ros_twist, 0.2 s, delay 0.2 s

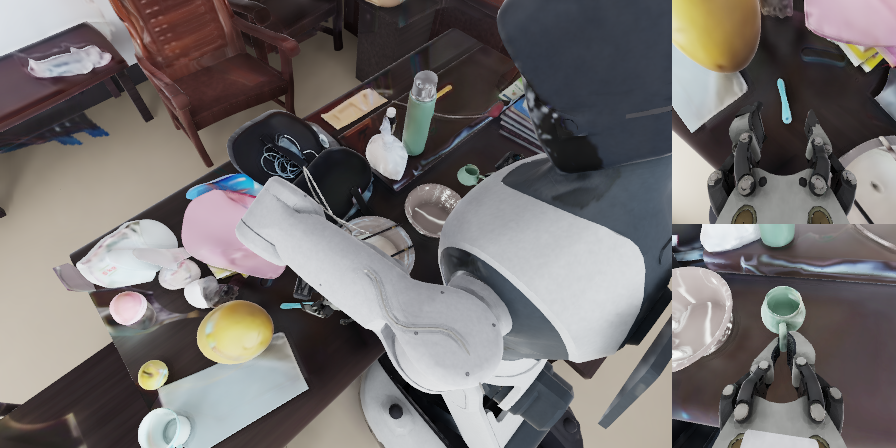R 223 -381 73, 86 10 -49, 12 -99 0, 9. L 283 266 88, 55 46 -70, 64 -77 -1, 55. Camera 15 410 982, 38 -33 -87, -65 -76 0

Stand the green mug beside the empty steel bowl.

right_twist: {linear: {x: -0.009, y: 0.005, z: -0.056}, angular: {x: 0.01, y: 0.01, z: 0.06}}
right_gripper: {position: 0.000}
left_twist: {linear: {x: 0.000, y: 0.000, z: 0.000}, angular: {x: 0.00, y: 0.00, z: 0.00}}
left_gripper: {position: 0.055}
